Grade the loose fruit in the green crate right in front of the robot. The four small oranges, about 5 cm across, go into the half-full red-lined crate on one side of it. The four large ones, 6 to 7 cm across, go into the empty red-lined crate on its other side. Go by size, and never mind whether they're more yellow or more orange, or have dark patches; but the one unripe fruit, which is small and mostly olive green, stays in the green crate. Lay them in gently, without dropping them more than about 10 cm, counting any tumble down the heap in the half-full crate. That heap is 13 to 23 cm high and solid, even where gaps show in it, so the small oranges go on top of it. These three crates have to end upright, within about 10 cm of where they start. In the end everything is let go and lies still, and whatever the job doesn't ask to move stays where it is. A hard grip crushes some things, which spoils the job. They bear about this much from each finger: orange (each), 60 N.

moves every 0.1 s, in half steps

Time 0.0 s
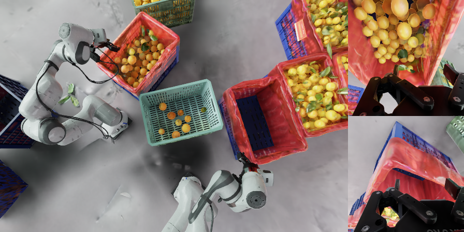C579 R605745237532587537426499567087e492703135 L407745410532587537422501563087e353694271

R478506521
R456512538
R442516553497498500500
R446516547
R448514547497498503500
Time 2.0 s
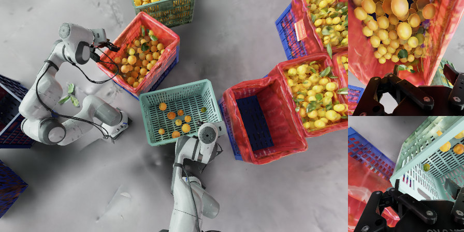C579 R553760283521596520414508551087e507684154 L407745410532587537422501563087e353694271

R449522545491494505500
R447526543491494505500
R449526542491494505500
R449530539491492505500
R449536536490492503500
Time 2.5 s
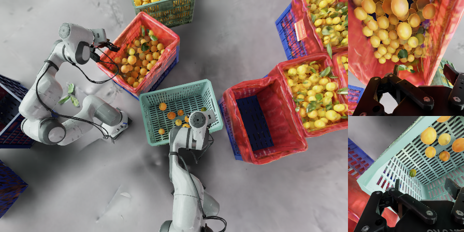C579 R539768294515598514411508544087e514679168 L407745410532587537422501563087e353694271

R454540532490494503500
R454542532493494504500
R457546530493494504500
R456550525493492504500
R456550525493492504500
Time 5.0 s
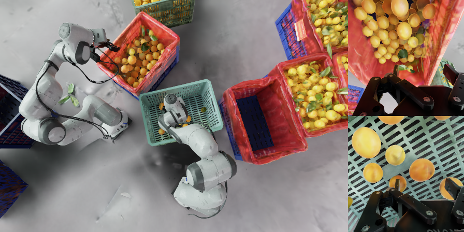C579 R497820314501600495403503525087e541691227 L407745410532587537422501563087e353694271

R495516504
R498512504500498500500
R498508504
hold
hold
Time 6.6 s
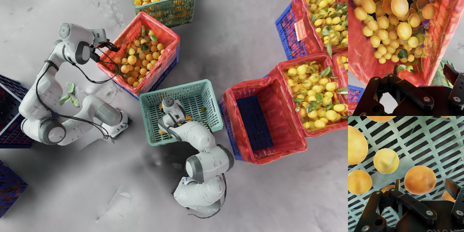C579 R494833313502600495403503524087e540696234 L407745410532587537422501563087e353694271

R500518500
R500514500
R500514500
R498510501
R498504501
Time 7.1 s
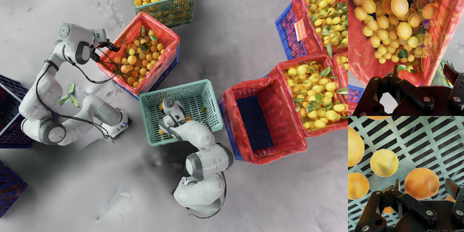C579 R494836313501600495403503524087e540698236 L407745410532587537422501563087e353694271

hold
hold
hold
hold
R500498500500500500460
R500498500500500500460
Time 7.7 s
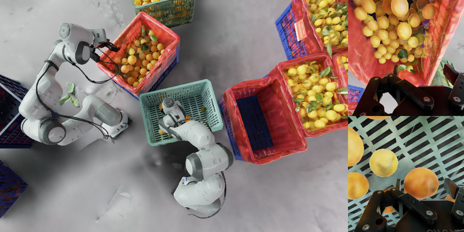C579 R494836313501600495403502524079e540698236 L407745410532587537422501563087e353694271

R500498500500500500460
R502500499500500500460
R494502499500500503460
R499502498500502503460
R499502498500500503460
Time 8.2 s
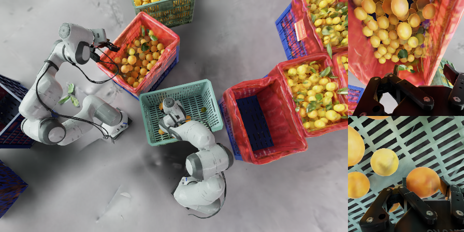C579 R494836313501600495403503525064e540698236 L407745410532587537422501563087e353694271

R499502498500500500460
hold
hold
R497474500 L514502483500500500487
R498444501 L529506466500500500487
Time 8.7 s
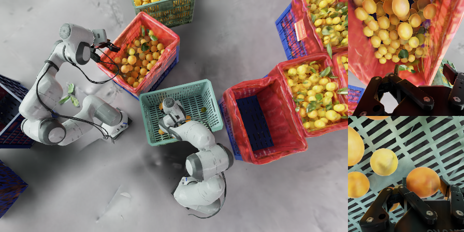C579 R494835313501600496403502525064e540697235 L408745410532587537422501563085e353694271

R507418502500498500490 L538508451498500501488
R514418501 L533506452
R513430500500496503490 L531504456500502503500
R518434500500494503490 L536506455
R528430500 L536508455500502503500
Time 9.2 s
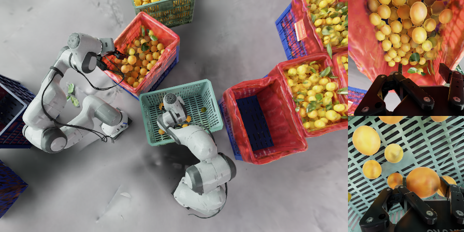C579 R497814315501600497402501522063e539688224 L418747397530588537423500564073e351700263

R534432501498496501490 L536508455498502504500
R537438501500494503490 L534506457498504504500
R542442501500492503490 L536506455498504504500
R548442502501492502490 L534506454498504504500
R548446502501494502490 L534506454499504506500
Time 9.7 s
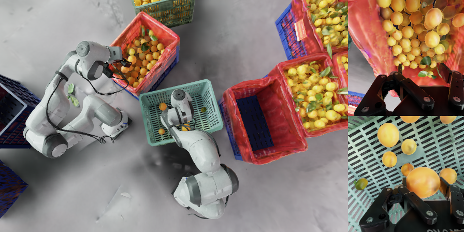C579 R508799316499600498401500516063e538683213 L427749386528590535426497567073e349704260

R548446502501494502490 L534506457499504506500
R551448502500494503490 L534506457497504505500
R552448504500494503490 L536506455497504505500
R554450503500492503490 L536506455498506507500
R554452503501492502490 L534506454498506507500
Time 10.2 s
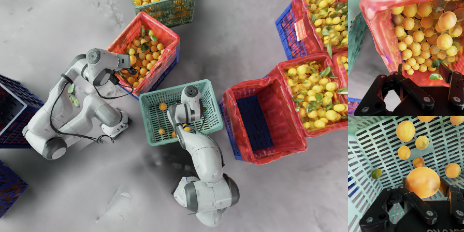C579 R521786317498600499401498510063e536680206 L436751375524592532430494571073e347706259

R554450503503494503490 L533508455497506505500
R552448504501494504490 L534506457497506505500
R554448503500492503490 L536506455498504507500
R552450504500492503490 L536506455498504507500
R551450502501492502490 L536506455498506507500
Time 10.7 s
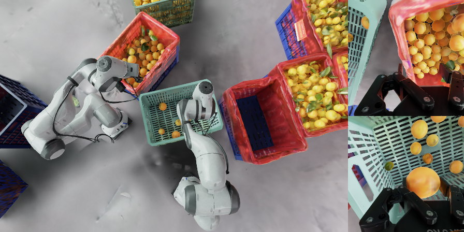C579 R535774319496600500400496504063e536678202 L445752364521593529434491575073e346706261

R551448502503492503490 L535506458497506505500
R552448501503492503490 L534506457496506508500
R554452503501492504490 L534506457496506508500
R554454503501492502490 L537506457496506508500
R556456506501490502490 L537508457497506505500
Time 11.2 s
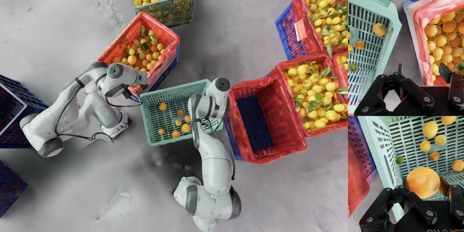C579 R549762320495600502400495496063e537678200 L454754353516595526440489579073e346702265

R556458506503490503490 L536508455495506507500
R562460506501492504490 L534508457495506507500
R562464506501492504490 L534508457496506508500
R560468507501492502490 L534510457498506507500
R563470508501492502490 L533510455497506505500
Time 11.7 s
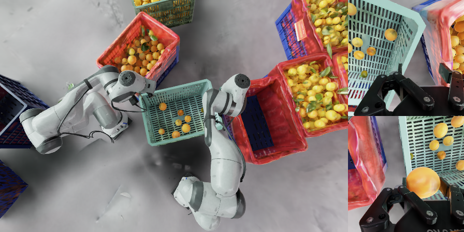C579 R565753322492600504401493489063e542679202 L463757342512597522446488583073e349697270

R566472508501490502490 L534510457495508507500
R569474508503490503490 L535514458495508507500
R570478507503492503490 L537514457496506508500
R568482507501492502490 L535516458497506505500
R569486508501492502490 L534518459495506507500
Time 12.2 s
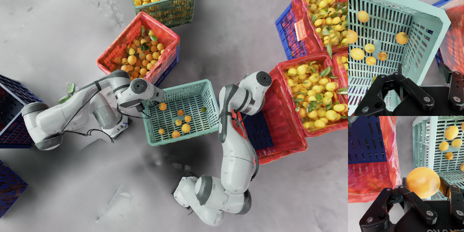C579 R583748324490599506402491481063e549681206 L471761331508598518452488587073e354691275

R569488508501492502490 L534522462495506507500
R572494506503490503490 L536526465495508507500
R570496507501490502490 L536528465497508505500
R570502507501490502490 L535530466495506507500
R569510508503490500490 L535532466495506507500
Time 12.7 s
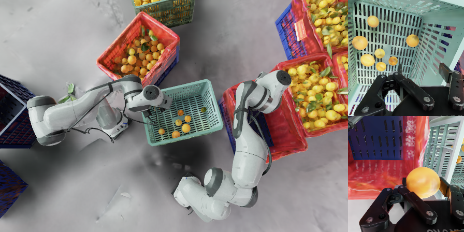C579 R601749326488599507404490473063e559686212 L480768322503599514459488591073e363685280

R568516507504490502490 L536534471494508505500
R566522505504490502490 L532538473495508504500
R558532504504490502490 L531540475497508505500
R554542503504490502490 L531540475495508507500
R548548502503490500490 L533540478494506505500
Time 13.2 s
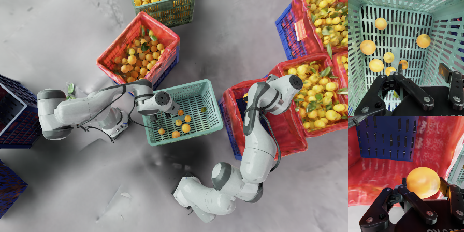C579 R617758327486599509407490464063e567691216 L488778315499600509467491594073e375680286

R542552501503492500490 L532542482495506504500
R537556501503492500490 L529544482497506505500
R533558499504492502490 L529544482497506505500
R532562497504494502490 L531544485495506504500
R529562497501494502490 L530544486495506504500
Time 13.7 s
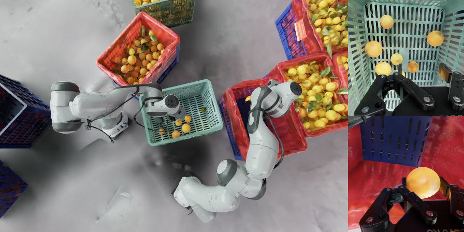C579 R626774327484598510410490458063e573696218 L495790310495600505473494596073e388677293

R526562497501494502490 L526546484497506505500
R528560500503494500490 L529544484497506505500
R530562499503494500490 L530544486497506503500
R530562499503494500490 L530544486497506503500
R531562500 L529546484497504503500
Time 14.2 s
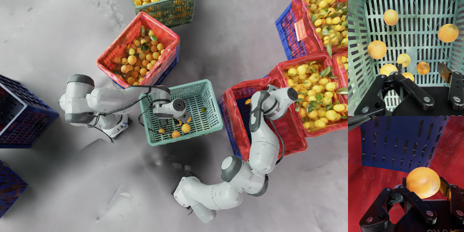C579 R632792327482598511412489453063e579702220 L501801306491600502479496598073e402677301

R534558501503496500490 L529546482497504503500
R534558501 L529546484497504503500
R534558503503496500490 L527546486
R533560502 L527546486498502501500
R528552503500496500490 L523542487
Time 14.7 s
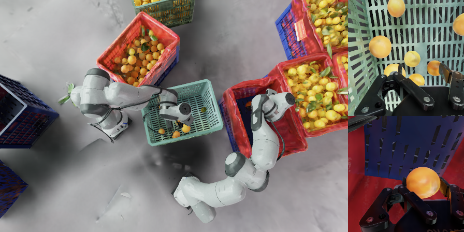C579 R640808327481598512414490451063e585711224 L507813302490599499481499598073e416680310

R521532501 L515528490498502501500
R514524504 L509522495
R507522502 L506522498
R507528502 L503526497
R508524504 L503522497
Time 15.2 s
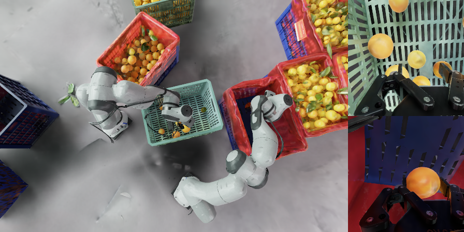C579 R642817327481598512414489450063e588716226 L509820300489599499482499598073e422682313

R507514502502498499490 L504514499
R507508502 L503512497
R506510501 L503512497
R506512501 L503512500
R506512501 L503512500
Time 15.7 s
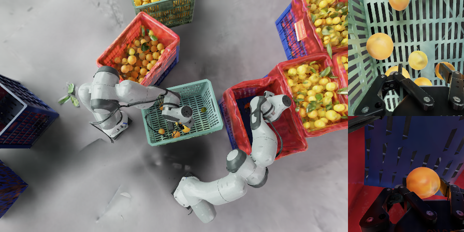C579 R643820328481597512414490449063e589718226 L509823300489599499482499598073e424683314

R506508501 L504510499
R504502502 L504506499
R504498502
R503496500
R503498497
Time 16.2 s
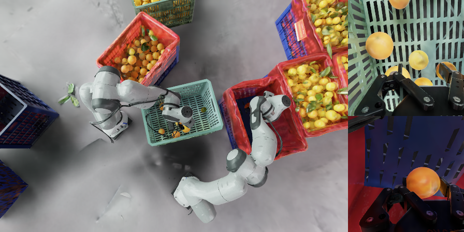C579 R644821328482598512414490449063e589719227 L510824300489599499482499598073e426684315

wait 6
R498506501 L500508500
R497514503 L500516503
R495522504 L503520503
R498524504 L504520505
R498522504 L504518502
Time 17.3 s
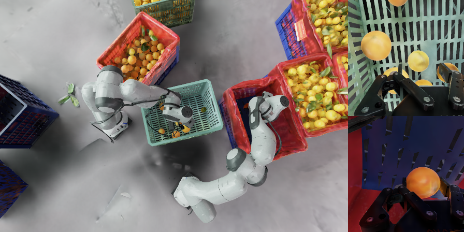C579 R643824328481598512415490449063e589720228 L510827300489599499482499598073e428685316

R497520503 L503518500
R495520504 L503518503
R497520505 L500518503
R498520504 L500518500
R498520504 L499518498
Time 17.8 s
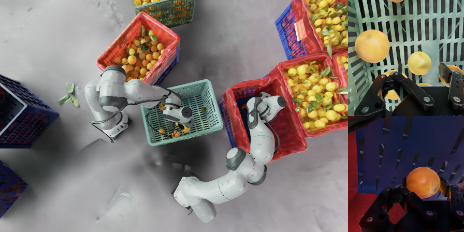C579 R642829329481598512415490449063e590722229 L510832301489599499482499598073e431688318

R498518504 L499516498
R498516504 L498516501
R498516504 L497516500
R498516504 L497516500
R498516504 L500514500
